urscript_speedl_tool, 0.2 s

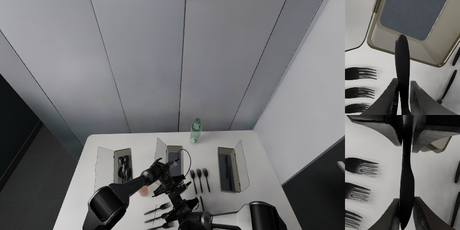R 44 883 231, -4 89 46, 86 -20 47, 14. L 8 885 299, 24 97 -5, 87 -20 45, 9. Camera 976, 0 73 68, 100 -1 0

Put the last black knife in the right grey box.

speedl(in_tool([-0.010, 0.005, 0.002, -0.02, -0.01, 0.01]), a=5) # right
rq_move(255) # right
speedl(in_tool([0.003, -0.006, 0.013, 0.04, 0.00, -0.03]), a=5) # left
rq_move(255) # left
